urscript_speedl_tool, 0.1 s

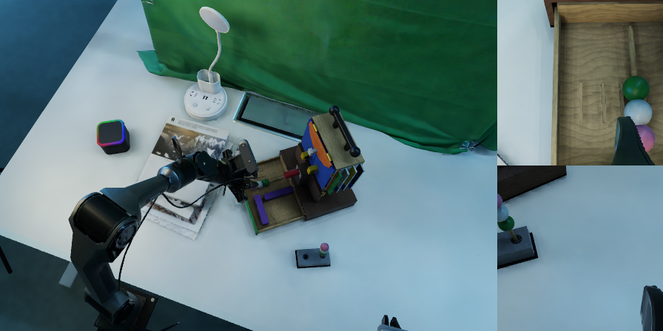R 292 858 34, 21 60 77, 97 0 -26, 12. L 7 946 397, 59 79 19, 30 1 -95, 29. Camera 1020, 0 91 42, 100 0 0

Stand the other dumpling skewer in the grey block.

speedl(in_tool([0.000, 0.000, 0.000, 0.00, 0.00, 0.00]), a=5) # right
rq_move(226) # right
speedl(in_tool([-0.028, 0.000, 0.063, -0.09, 0.02, 0.15]), a=5) # left
rq_move(183) # left
